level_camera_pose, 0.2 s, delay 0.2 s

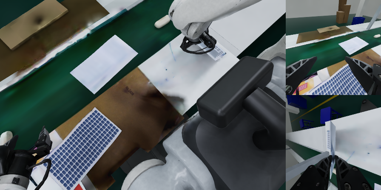R 234 517 434, 45 81 38, -63 59 -51, 9. L -353 508 43, -26 57 78, 95 0 31, 82. Camera 752, 1 94 33, 100 -1 0
R558629358545581538437559449009 L412627261474557578595500531082

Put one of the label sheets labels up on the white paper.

R542651345522596520426529439000
